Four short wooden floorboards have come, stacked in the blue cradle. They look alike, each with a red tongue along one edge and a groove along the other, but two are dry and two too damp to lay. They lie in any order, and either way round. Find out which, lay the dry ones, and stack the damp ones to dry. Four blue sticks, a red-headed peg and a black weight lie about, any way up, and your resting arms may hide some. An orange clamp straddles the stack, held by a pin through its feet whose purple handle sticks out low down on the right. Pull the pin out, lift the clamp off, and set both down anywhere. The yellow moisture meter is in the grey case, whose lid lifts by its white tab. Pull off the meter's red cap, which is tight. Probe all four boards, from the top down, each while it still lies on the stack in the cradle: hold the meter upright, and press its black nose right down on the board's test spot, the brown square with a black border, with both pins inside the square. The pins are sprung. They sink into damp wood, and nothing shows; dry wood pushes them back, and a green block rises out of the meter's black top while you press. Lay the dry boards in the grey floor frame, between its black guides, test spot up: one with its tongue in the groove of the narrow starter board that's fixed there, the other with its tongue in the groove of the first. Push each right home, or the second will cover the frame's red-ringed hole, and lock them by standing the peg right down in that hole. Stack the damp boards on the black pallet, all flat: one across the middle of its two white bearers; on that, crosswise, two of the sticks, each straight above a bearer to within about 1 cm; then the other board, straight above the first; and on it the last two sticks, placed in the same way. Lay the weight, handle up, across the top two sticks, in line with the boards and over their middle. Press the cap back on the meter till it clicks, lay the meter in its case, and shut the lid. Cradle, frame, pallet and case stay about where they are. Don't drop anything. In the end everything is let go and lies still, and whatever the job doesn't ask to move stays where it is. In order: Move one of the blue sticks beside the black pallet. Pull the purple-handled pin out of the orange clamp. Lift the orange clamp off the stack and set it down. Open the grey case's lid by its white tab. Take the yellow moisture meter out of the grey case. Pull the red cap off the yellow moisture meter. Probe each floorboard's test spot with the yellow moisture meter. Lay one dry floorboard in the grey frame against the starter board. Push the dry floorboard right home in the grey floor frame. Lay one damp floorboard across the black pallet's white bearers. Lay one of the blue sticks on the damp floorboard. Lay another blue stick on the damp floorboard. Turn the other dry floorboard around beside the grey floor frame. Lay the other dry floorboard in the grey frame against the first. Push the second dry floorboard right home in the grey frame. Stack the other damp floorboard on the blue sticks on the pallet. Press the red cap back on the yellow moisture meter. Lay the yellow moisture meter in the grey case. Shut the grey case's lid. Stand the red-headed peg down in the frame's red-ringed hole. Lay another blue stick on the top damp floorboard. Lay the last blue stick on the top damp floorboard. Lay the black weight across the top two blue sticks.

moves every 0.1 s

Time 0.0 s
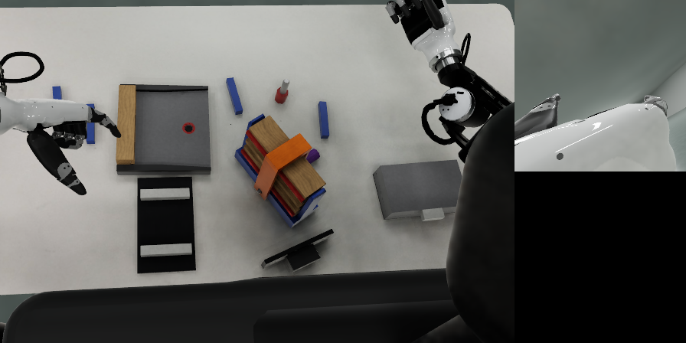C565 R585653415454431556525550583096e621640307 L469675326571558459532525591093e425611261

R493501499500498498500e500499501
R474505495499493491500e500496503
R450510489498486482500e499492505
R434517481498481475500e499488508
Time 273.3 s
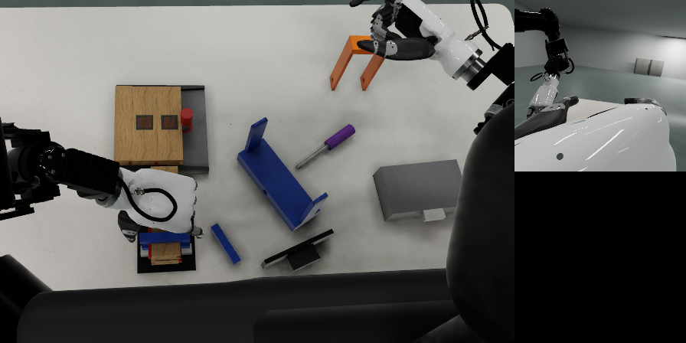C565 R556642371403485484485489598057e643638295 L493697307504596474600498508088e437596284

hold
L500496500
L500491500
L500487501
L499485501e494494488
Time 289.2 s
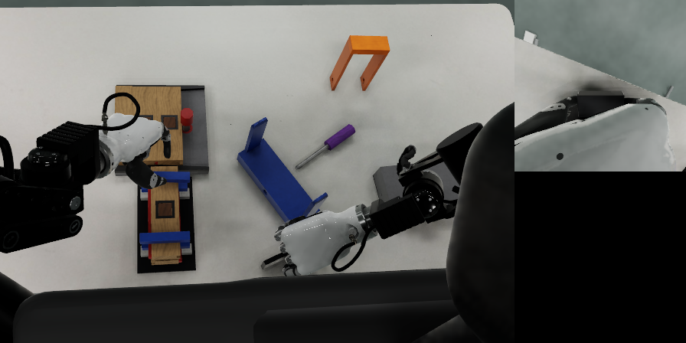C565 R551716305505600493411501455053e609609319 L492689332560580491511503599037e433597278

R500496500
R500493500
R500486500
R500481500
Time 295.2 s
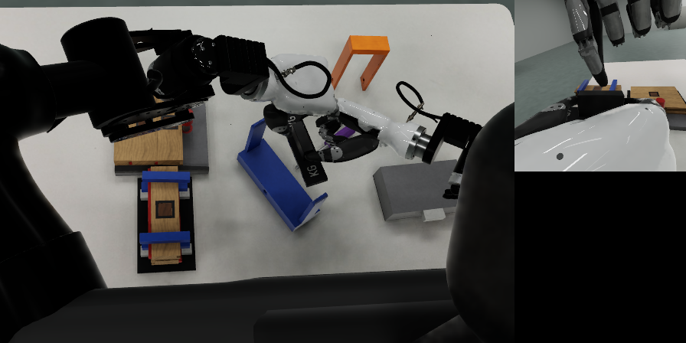C565 R542675341406508468469513594053e645643289 L542666341526595484593479531038e455594300

L502508499
L501506499
L500506499500500500496
L500506500
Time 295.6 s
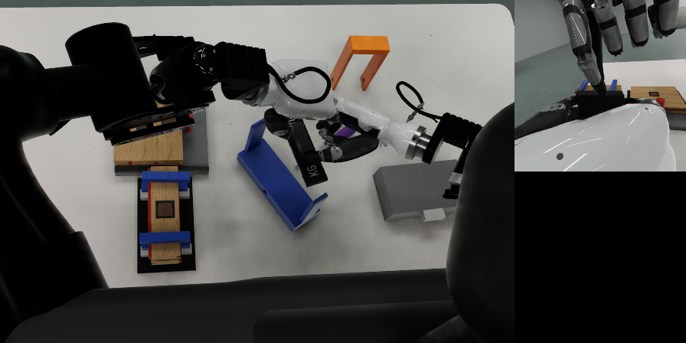C565 R542675341406508468469513594053e645643289 L542669341526595484593479530038e456596301

L501506500
L501505500
L500506499
L500505499
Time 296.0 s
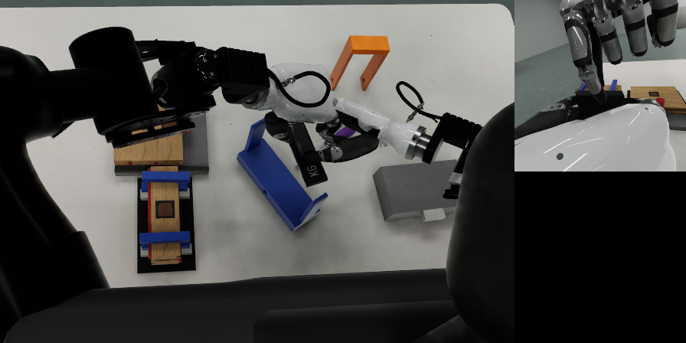C565 R542675341406508468469513594053e645643289 L543670341526595484593479531038e456597302

L501505500
L501505500
L500505500499499501500
L500504500
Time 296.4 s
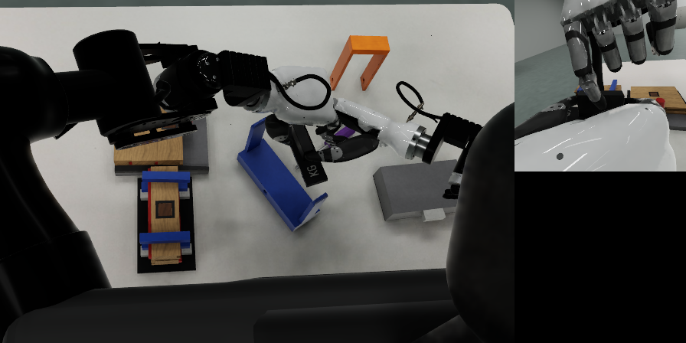C565 R542675341406508468469513594053e645643289 L543672340526595484593480531038e457597302

L500504500
L500505499
L500505499
L500505500
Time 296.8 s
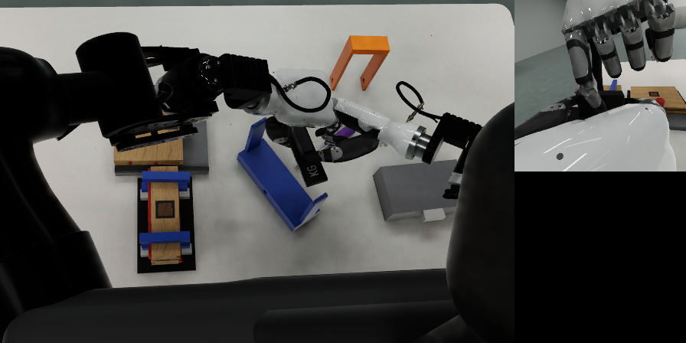C565 R542675341406508468469513594053e645643289 L543673340526595484593480531038e457598303

L500504500
L500502500500500500464
L500501500500500500464
L500501500500500500489
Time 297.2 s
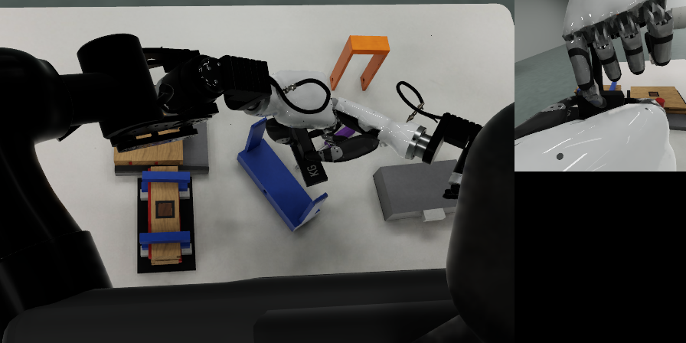C565 R542675341406508468469513594053e645643289 L543674340526595484593480531016e458598303

L500500500500500500489
L500500500500500500489
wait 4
R500500500500500501528
R500500500500500501528
R500500500500500500522
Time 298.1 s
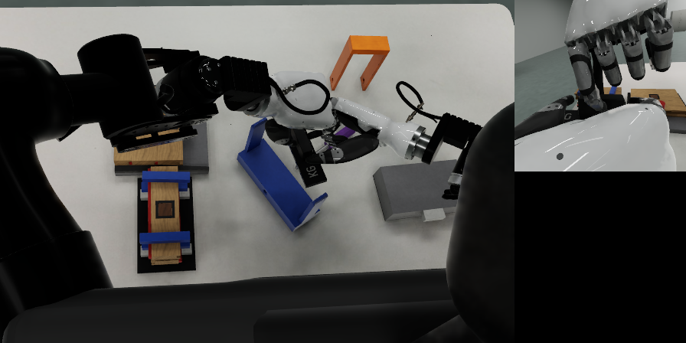C565 R542674341406507468469512594068e645643289 L543675340525595483593481531016e458598303

R502503501500500499506
R502502501
R502502501
hold
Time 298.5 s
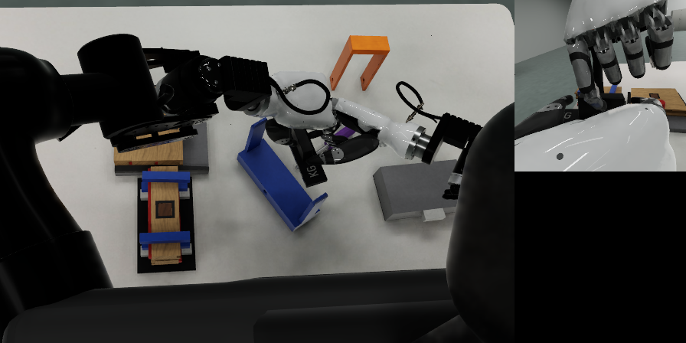C565 R542674341406507468469512594070e645643289 L543674340525595484593481531016e458598303

R507501503
R513500505
R524498509
R533496510
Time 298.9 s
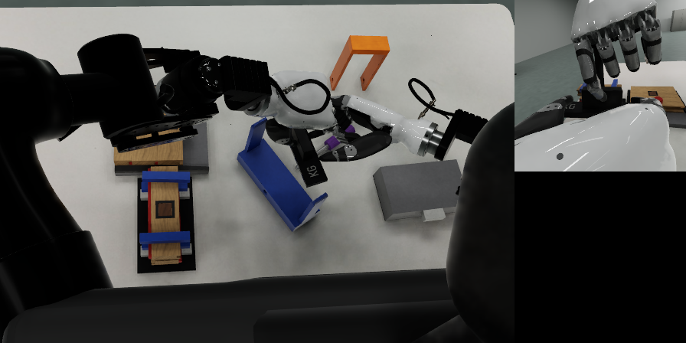C565 R549673343406507467468512594070e647641288 L543674340525595484593481531016e458598303

R524498508
R524498505
R528494503
R526497504
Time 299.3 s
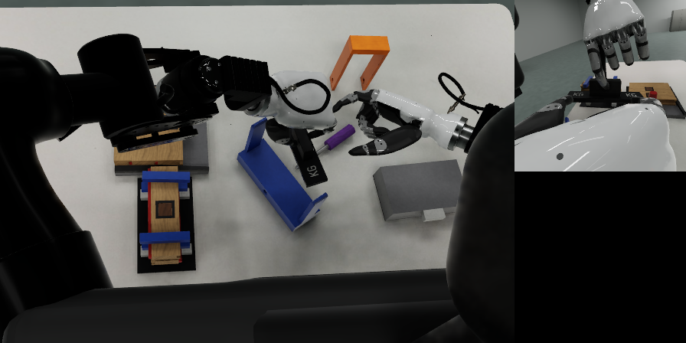C565 R559672344406508467468512594070e652636286 L543674340525595484593481531016e458598303

R520497503
R519497502
R518497502
R515498501
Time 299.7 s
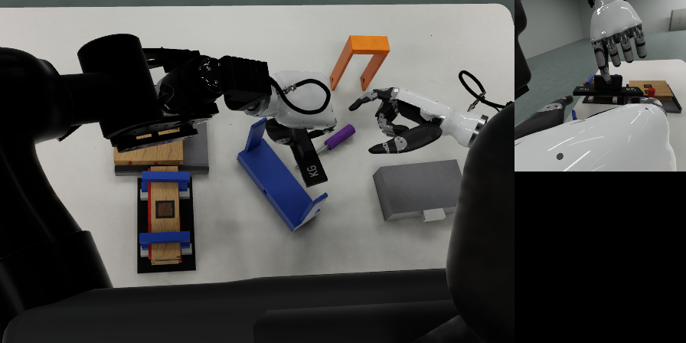C565 R566670345406508467468512594070e655633284 L543674340525595484593481531016e458598303

R512498501
R508499501
R507499501
R507499501
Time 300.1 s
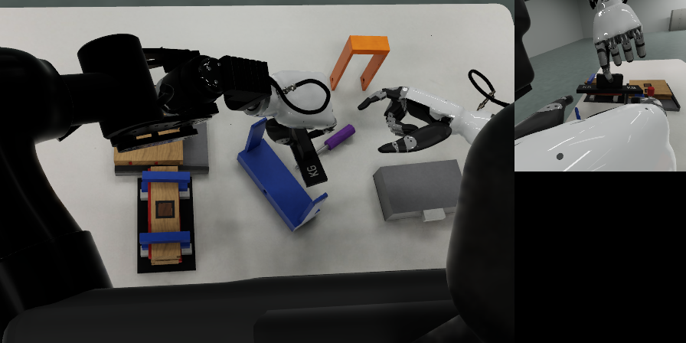C565 R569669345406508467468512594070e656632283 L543674340525595484593481531016e458598303

R508499501
R508499501
R507499501
R504499501
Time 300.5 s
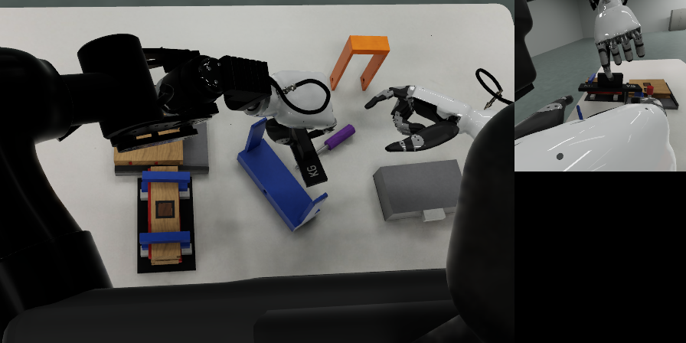C565 R571669346406508467468512594070e657631283 L543674340525595484593481531016e457598303

R502500500
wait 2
L492502500501501501490e496499498
L471506499504503504490e487494491
L444512494506505508490e476488482
